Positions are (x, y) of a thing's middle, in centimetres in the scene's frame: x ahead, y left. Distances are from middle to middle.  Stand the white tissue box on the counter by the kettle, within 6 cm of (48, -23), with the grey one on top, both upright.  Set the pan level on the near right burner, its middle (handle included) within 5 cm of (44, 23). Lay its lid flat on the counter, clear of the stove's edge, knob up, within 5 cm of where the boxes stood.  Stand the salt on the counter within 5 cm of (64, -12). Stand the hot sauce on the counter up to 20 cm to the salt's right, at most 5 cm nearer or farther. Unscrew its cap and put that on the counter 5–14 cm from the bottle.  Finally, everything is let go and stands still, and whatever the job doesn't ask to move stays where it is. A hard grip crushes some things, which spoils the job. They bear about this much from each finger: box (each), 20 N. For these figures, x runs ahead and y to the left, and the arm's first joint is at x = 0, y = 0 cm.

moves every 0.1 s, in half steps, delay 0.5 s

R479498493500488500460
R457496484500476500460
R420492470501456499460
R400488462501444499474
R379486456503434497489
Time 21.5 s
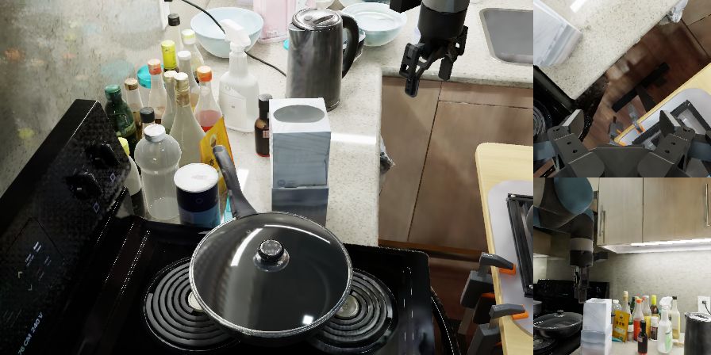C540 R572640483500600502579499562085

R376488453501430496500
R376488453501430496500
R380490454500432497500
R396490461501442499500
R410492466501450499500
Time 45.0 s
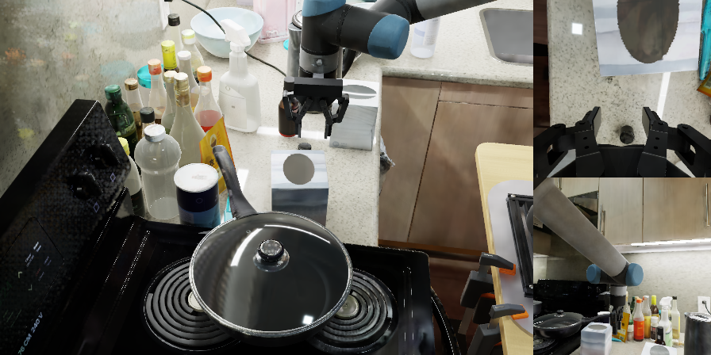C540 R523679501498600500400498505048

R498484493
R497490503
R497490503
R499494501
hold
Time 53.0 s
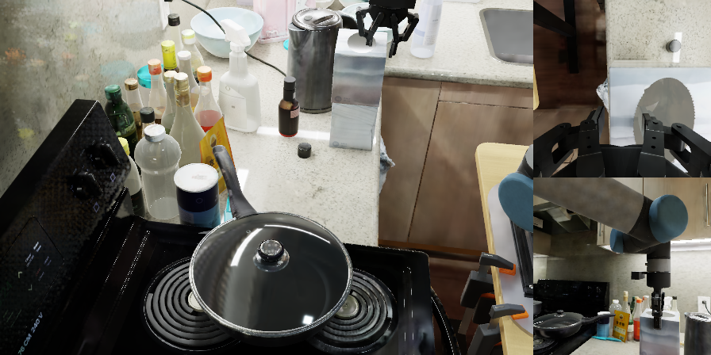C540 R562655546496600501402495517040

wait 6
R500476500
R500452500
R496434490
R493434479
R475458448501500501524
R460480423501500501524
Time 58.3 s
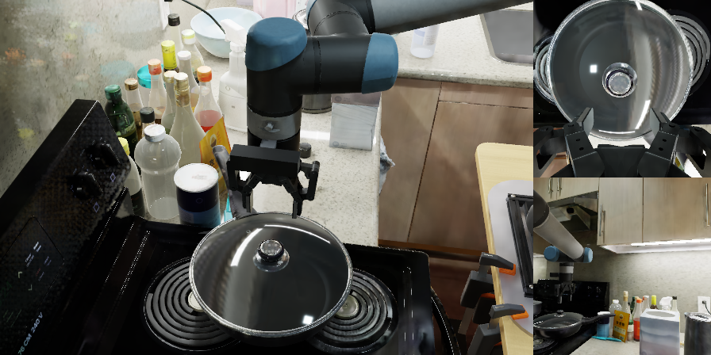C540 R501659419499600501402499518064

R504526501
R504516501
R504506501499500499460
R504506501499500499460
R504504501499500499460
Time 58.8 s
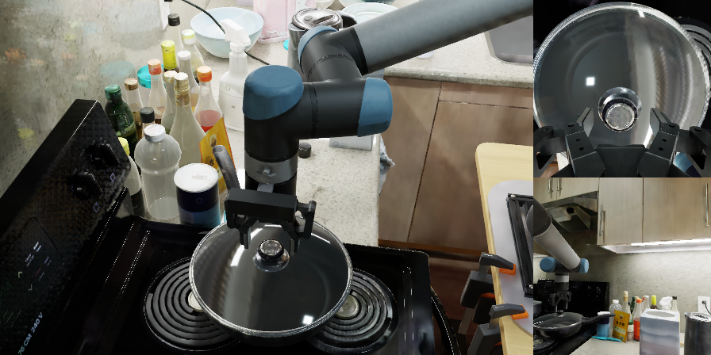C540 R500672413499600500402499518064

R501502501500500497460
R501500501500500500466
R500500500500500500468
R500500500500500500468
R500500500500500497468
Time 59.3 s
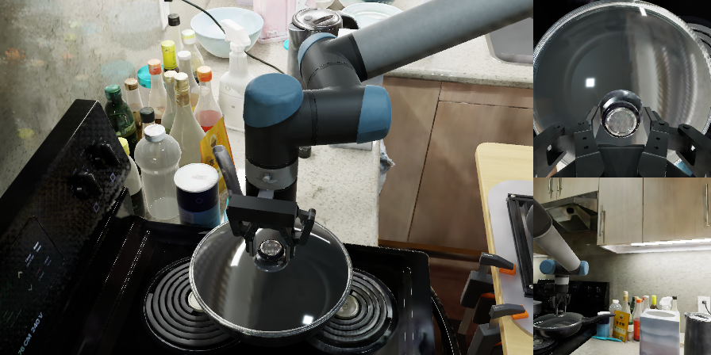C540 R501675413500600500402500518042

hold
hold
hold
hold
R500482500
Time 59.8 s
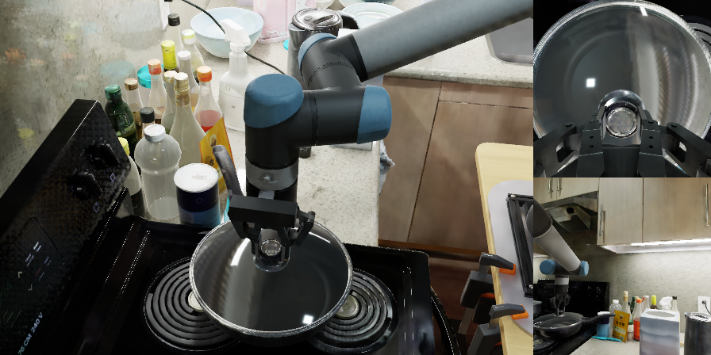C540 R501675413500600500402500518032

R500462500
R499452501
R497452500
R497468500
R497478500
R499488499
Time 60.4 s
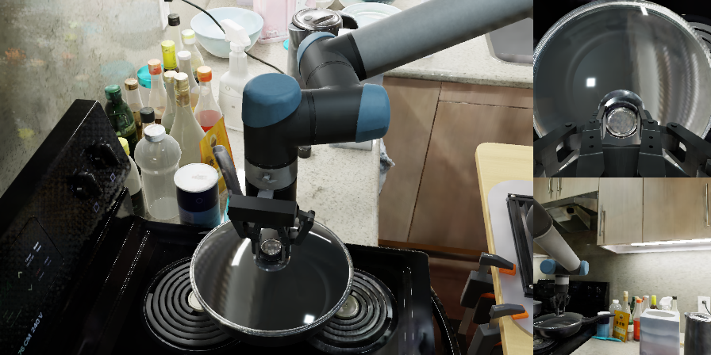C540 R501674413501600500402501518032

R499488499
R499492499
R499494499
R499496499
hold
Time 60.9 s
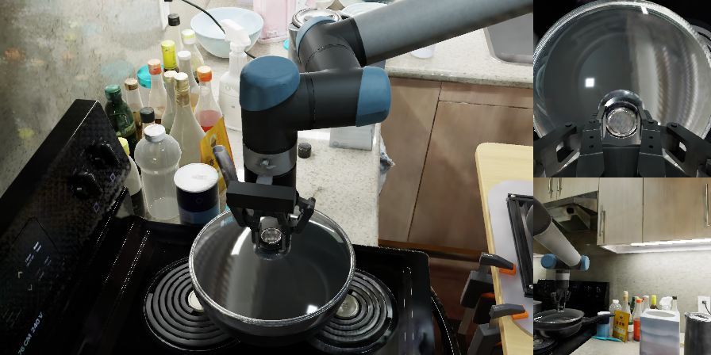C540 R501668413502600500402502518032

hold
hold
R509488522
R519476543
R535462584
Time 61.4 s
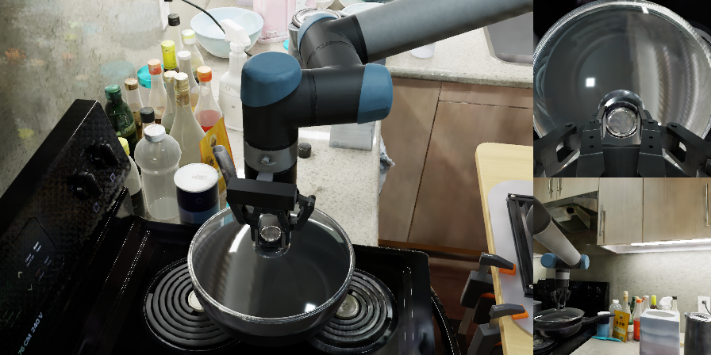C540 R501667413501600500402501518032

R547458607
R559472632
R562488637
R563502645
R562504643
R562506643
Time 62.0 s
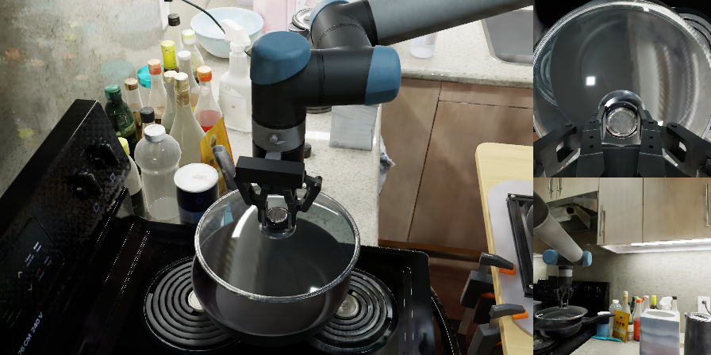C540 R505662422500600500402500518032

R563506642
R559520635
R556534626
R541578590
R531608563
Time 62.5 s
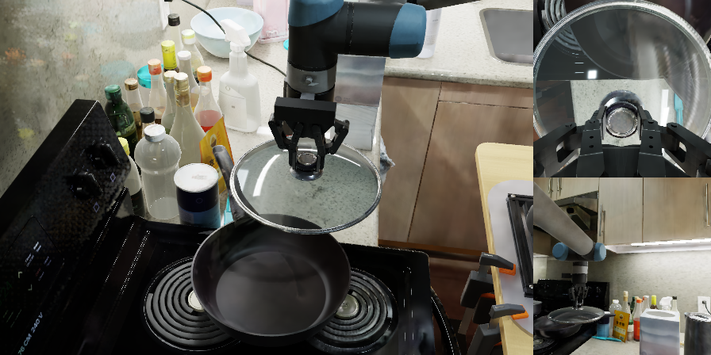C540 R518659453500600500402500518032

R516640527
R509646514
R501630501
R499606501
R489576503
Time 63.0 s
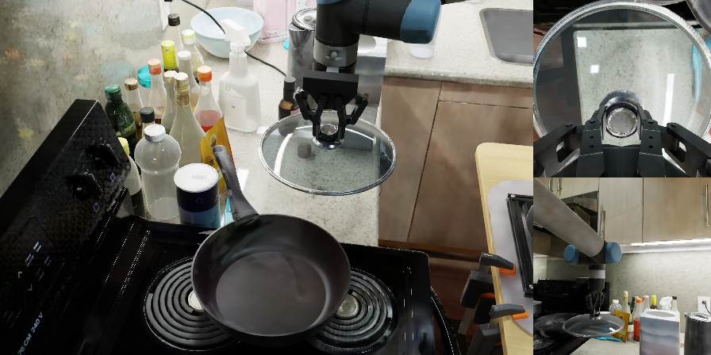C540 R529666479500600500402500518032

R480562503
R459550508
R442544511
R453544508
R476546502
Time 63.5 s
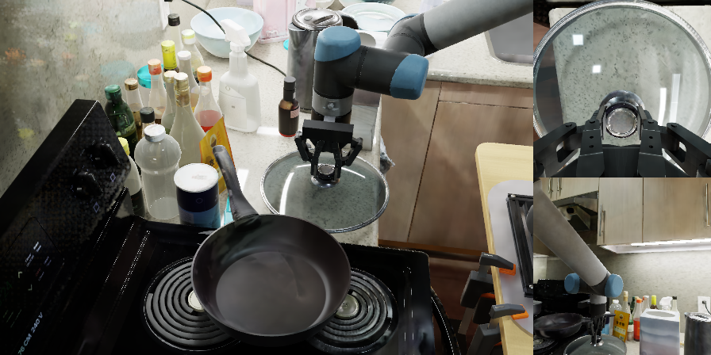C540 R529692482500600500402500518032

R497534500500500500526
R501520499500500500526
R506508500499500499526
R507508498500500497520
R506508500500500497508
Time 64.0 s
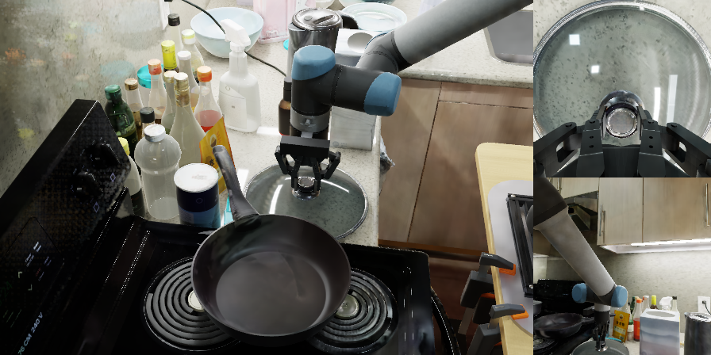C540 R519702484500600500402500518032

R504508499
R504506499
R504504499
R503504500
hold
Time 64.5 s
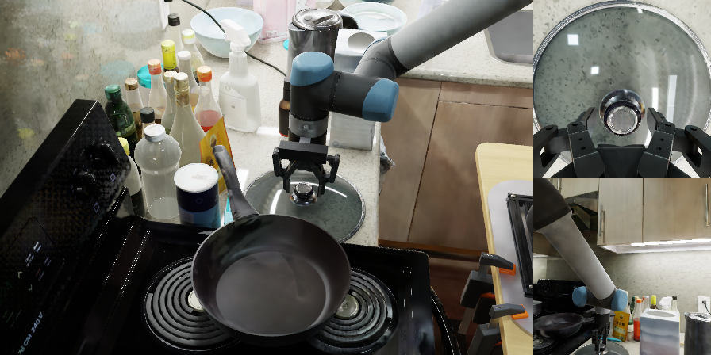C540 R519704484499600500402499518058

hold
hold
hold
hold
hold
hold
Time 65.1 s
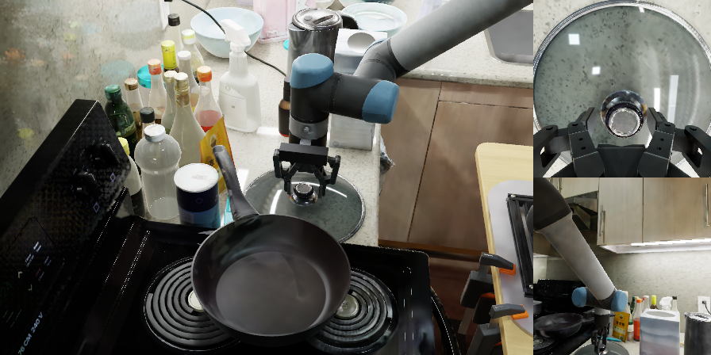C540 R519705484500600500402500518058

R500476500
R500450500
R493416493
R484400488
R460390461499502496482
R440388442498504493482
R425392425498504490482
R425394422498504493500
R422410419498504490500
R421424415498504490500
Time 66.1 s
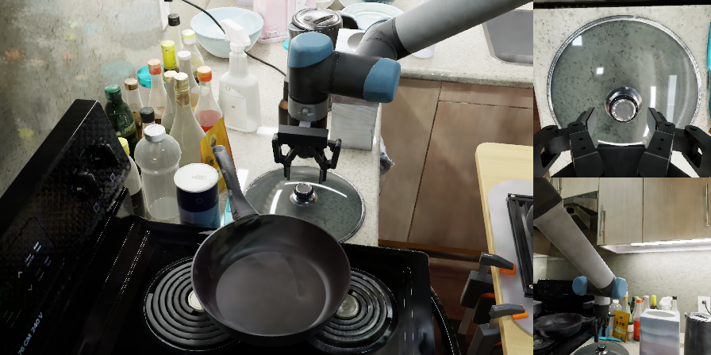C540 R518692482501600500402502518058

R425452422498504490500
R435468429497504492500
R450486446497504494500
R460492455
R455498451499502496500
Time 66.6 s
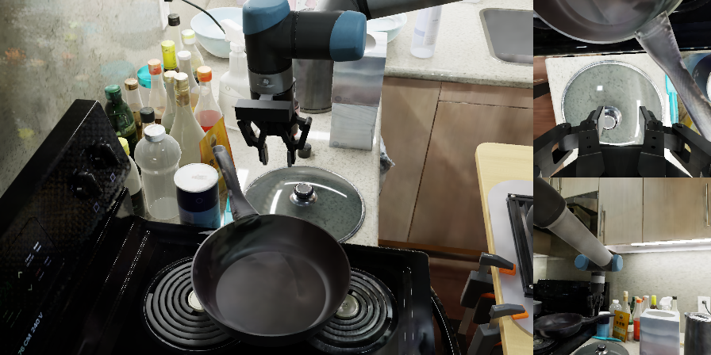C540 R502669466509600498403509521040

R442500439498504493500
R426510421497504489500
R421518412497506489500
R425524417496504490500
R434526428497504492500
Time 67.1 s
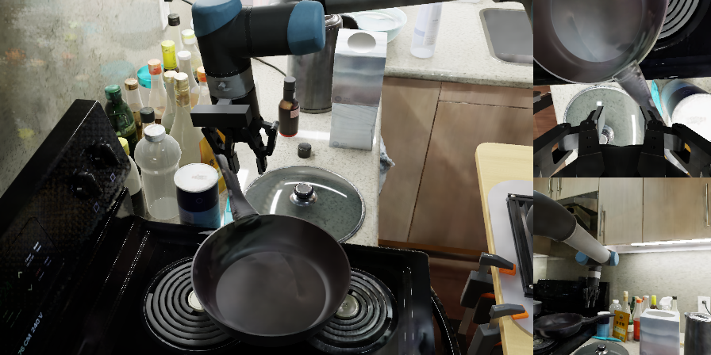C540 R491664454515599496404515524040

R454524447497502494500
R464520457
R481510476
R490502487
R499498496
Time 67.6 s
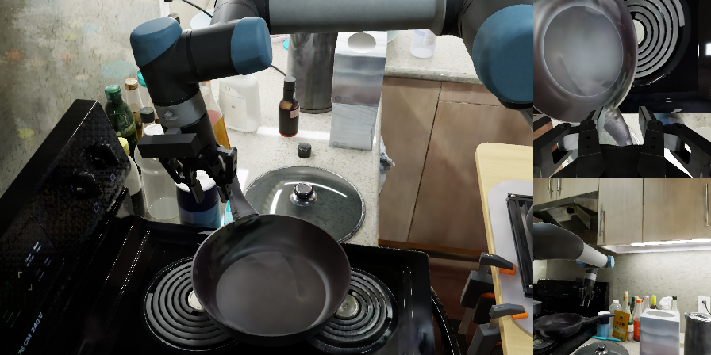C540 R476667438522597494406523526040

R499498496
R499498496
R499498496
hold
hold
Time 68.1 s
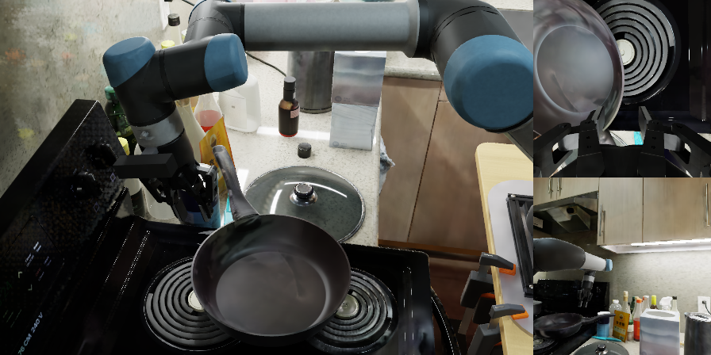C540 R469671431525597493407526527040

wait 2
R501512484
R502526469
R508548455
R510560452
R515568464
R515566479
R515556493
R513542496
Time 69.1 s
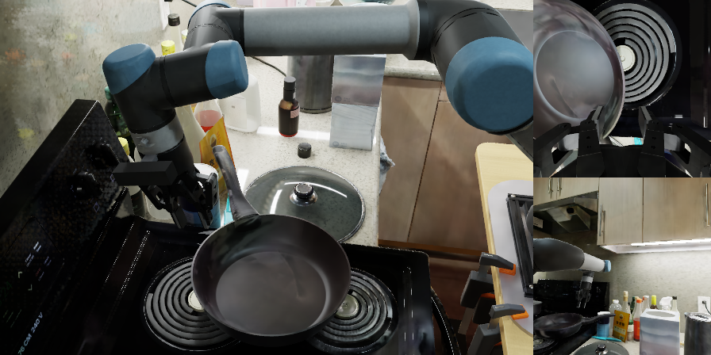C540 R469673427524597492407525527040

R507520498
R504506499
R503494500501500499460
R503494500501500499460
R501496501500500500461
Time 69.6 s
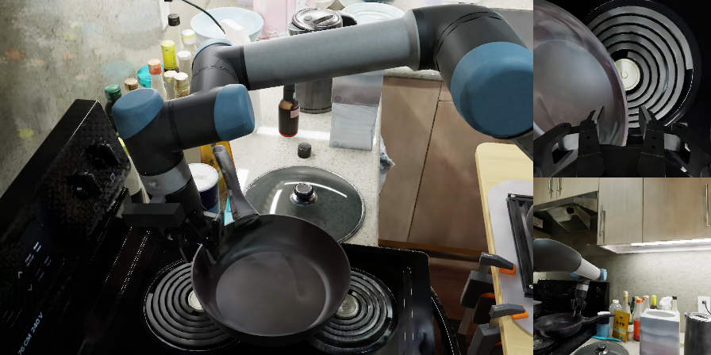C540 R472687421525597492407526527040

R500498500500500500475
R501498501500500500490
R501498501500500500495
R501500501500500500495
R499498501500500500495
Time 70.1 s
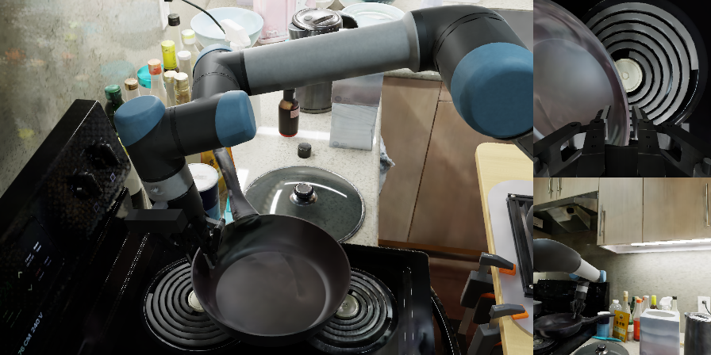C540 R472689421525596493407526527025

hold
hold
hold
hold
R500482500
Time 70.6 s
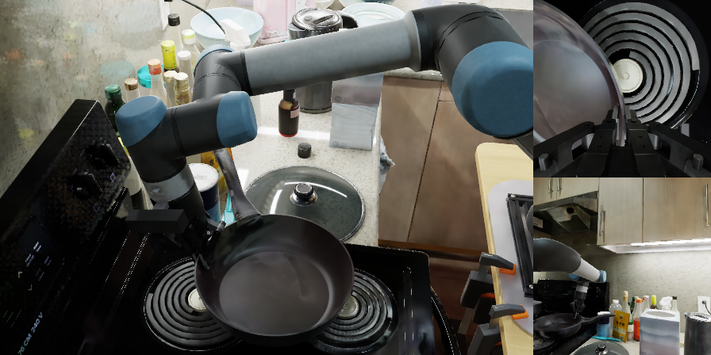C540 R472689421525597493407526527005

R500464500
R500456500
R500458500
R497470500
R497480500
R497488500
R500492500
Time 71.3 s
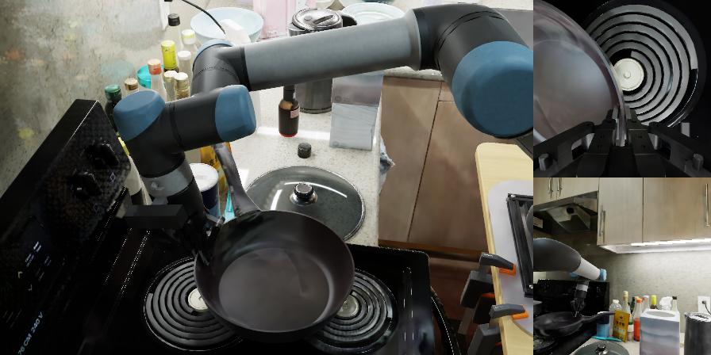C540 R473686421526596493407527527005

R500492500
R500492500
R500494500
R500496500
hold
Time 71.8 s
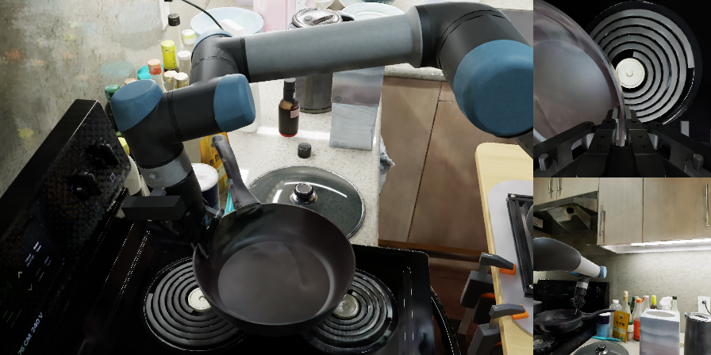C540 R472682421526596493407527527005

hold
hold
hold
hold
R523500502500508500495
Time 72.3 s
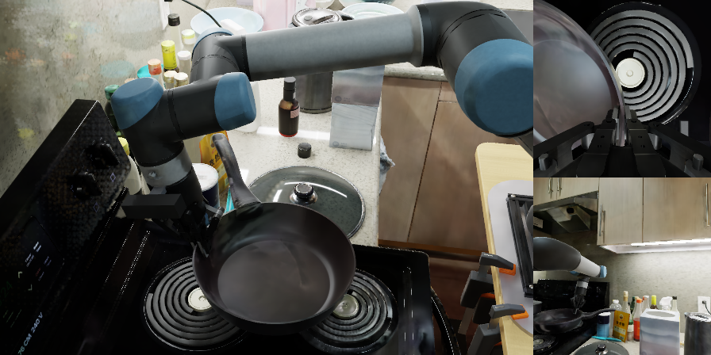C540 R472681421525596493407526527005

R547502506500516500495
R578502511500526500495
R592502514500530500495
R604502514500534500495
R604502514500534500495
R598504514500532500495
R594506512500532500495
R568518510500524500495
R547528506500516500495
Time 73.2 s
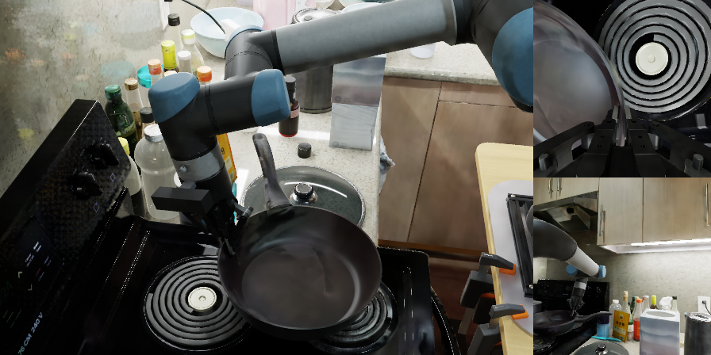C540 R484681422524597490412526539005

R520536502
R511536500
R501524499499502499535
R501516499499502499535
R501508499499500499535
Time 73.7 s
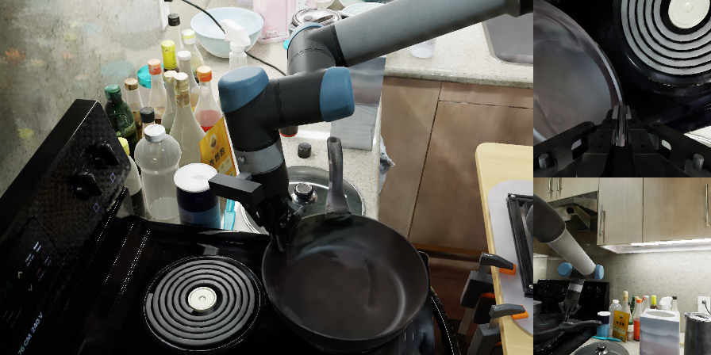C540 R506683426520597484424526560005

R501508499499500499524
R501508499500500497512
R500508500
R500506500
hold
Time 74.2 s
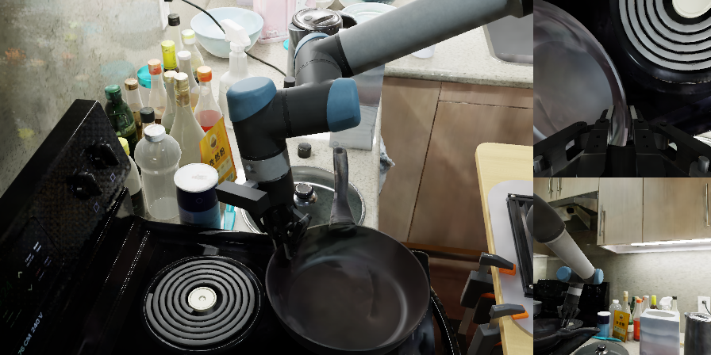C540 R508687426519597484425525561022

hold
hold
hold
hold
hold
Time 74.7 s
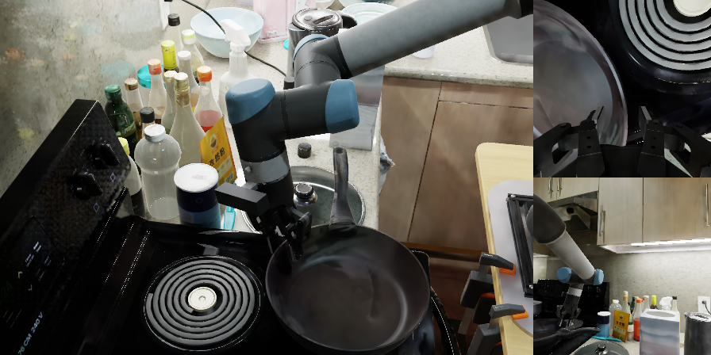C540 R508688426520596483426526561040

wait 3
R496476504
R492454509
R476430519503516500500
R465426528504532501500
R450442538510564501540
R443464542514584500540
R437480545516600498540
R436482546516600498533
R437484548514598500521
R437484548516598498509
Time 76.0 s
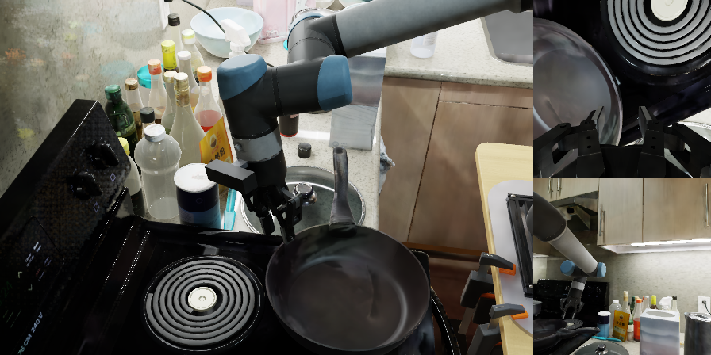C540 R504679428520597483431526568040

R437486548514598497500
R436486549514600497500
R437486551516600498500
R437486551516600498500
R440486548516594498500
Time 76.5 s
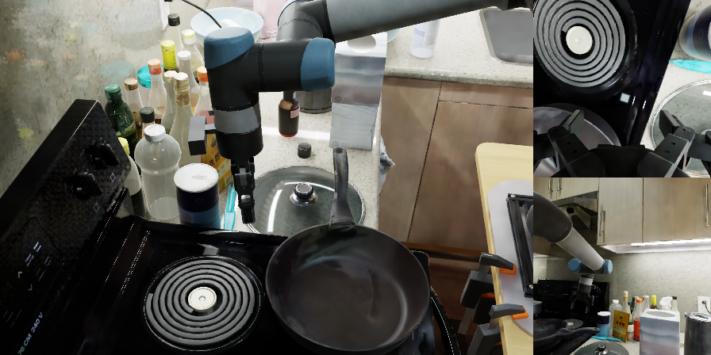C540 R490673438508599485500515599085

R443488545513590498500
R457492536510570498500
R468494527507554498500
R485498516504528499500
R493498510503512500500
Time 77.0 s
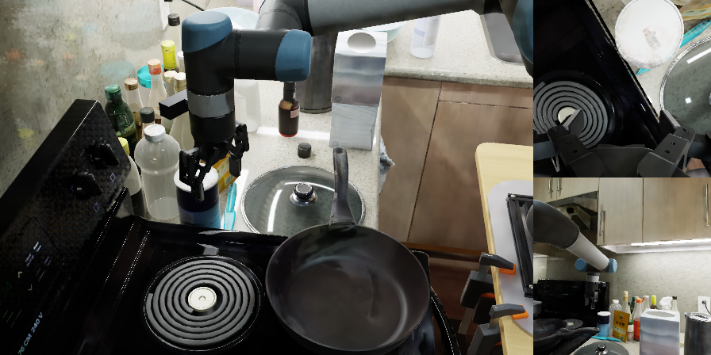C540 R476670448501600493570504571085

R499500504
hold
hold
hold
hold
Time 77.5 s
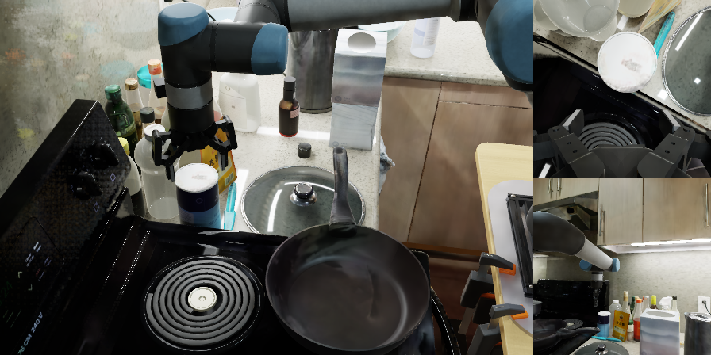C540 R468668454500600500594500534085

R503524506
R503546508
R504576513
R503588517
R502580524
R496558530
R492532534
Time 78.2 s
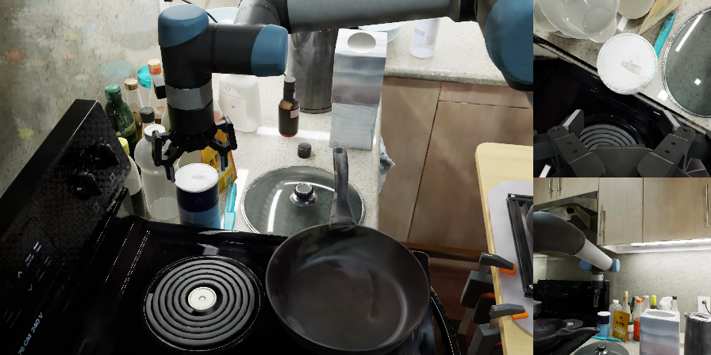C540 R468670455500600500594500534085

R491522536
R495510523
R496506510
R499502501500500500460
R499500501500500500460
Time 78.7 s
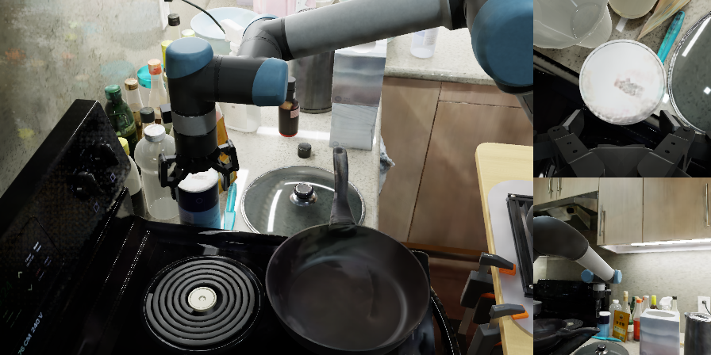C540 R468685459500600500594500534085

R500500500500500500460
R500500500500500500460
R500500500500500500460
R500500500500500500460
hold
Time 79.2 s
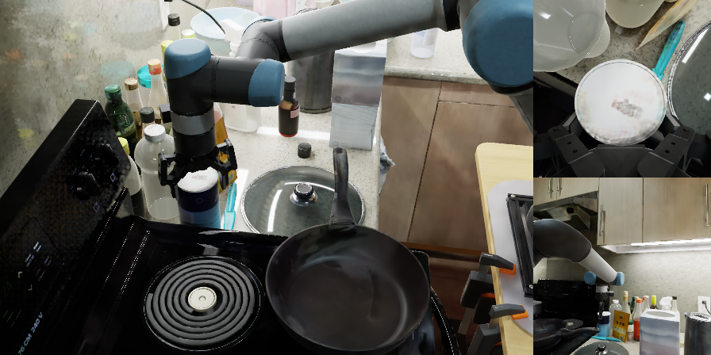C540 R467687463500600500594500534082

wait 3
R508480497
R517460491
R525448488
R527450487
R520468491
R508480494
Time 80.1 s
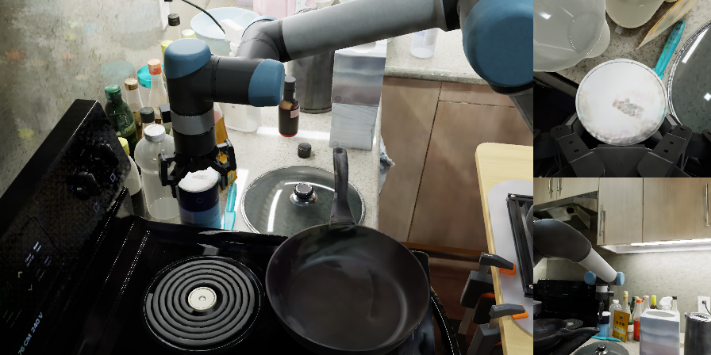C540 R467687463500600500594500534080

R501492496
R500490497
R500492497
R500492497
R500492497
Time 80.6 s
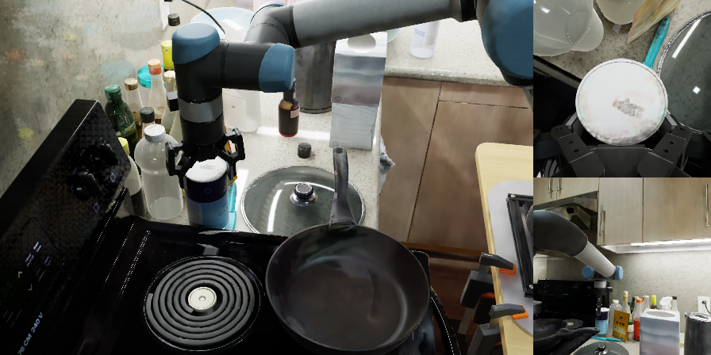C540 R471680461501600500594499534080

R501494499
hold
hold
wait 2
R521490512
R541480523
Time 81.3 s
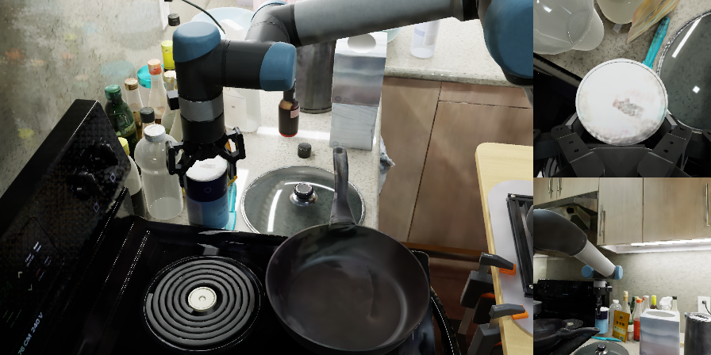C540 R471679461500600500594500534080

R577466544
R594458555
R603460574
R595464586
R577482608
R564494618
R541512631
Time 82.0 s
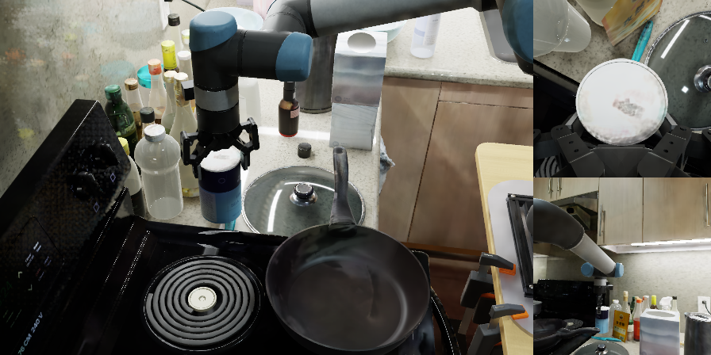C540 R480675466500600500594500534080

R526522631
R512532634
R508538633
R505542619
R502544602
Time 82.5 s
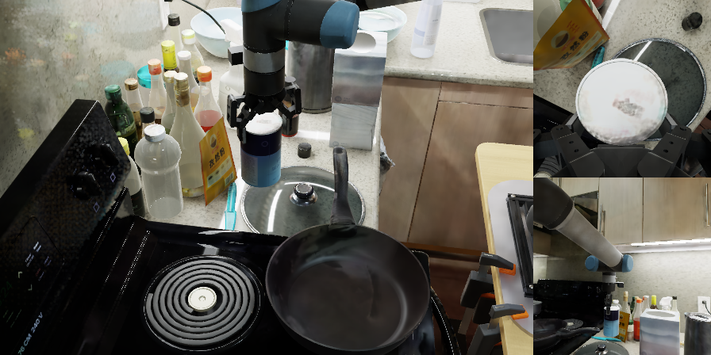C540 R499669487500600500594500534080

R503550566
R501554545
R500554520
R500552511
R500536503499500499514
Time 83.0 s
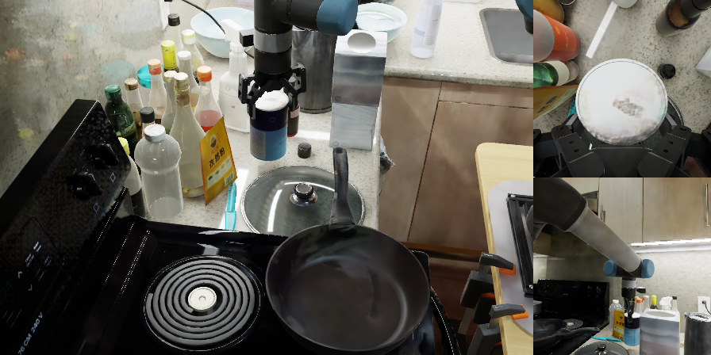C540 R502675513500600500594500534080

R500520503499500499505
R501510501499500499505
R501508501
R501508501
R501506501
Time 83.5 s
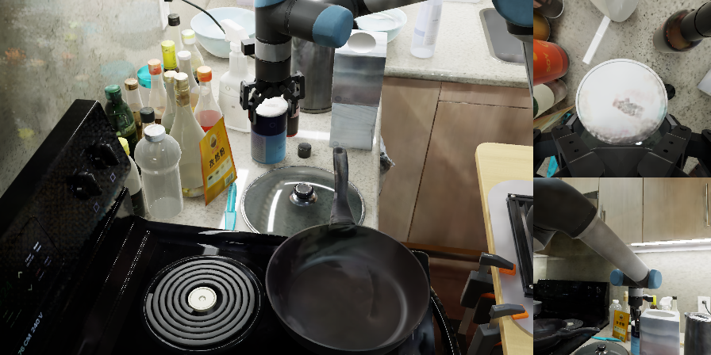C540 R502685522500600500594500534080

R501504501
hold
hold
hold
hold
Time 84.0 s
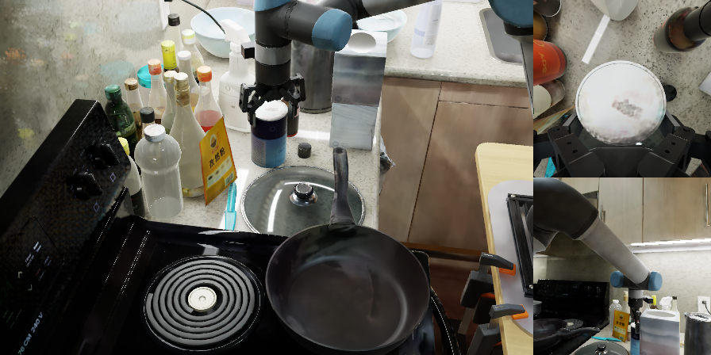C540 R502687522500600500594500534085

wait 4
R505484486
R509466470
R515432459
R515408456
R515380456
R512368456
R509374462
R508390466
R507420476
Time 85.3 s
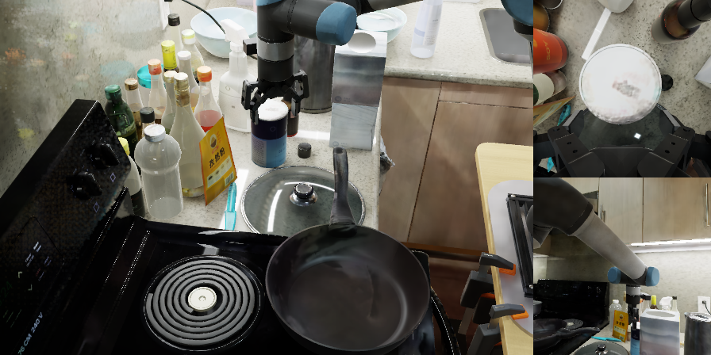C540 R504680518501600499594500534085

R505436480
R503464489
R500478492
R499492496
R499492496
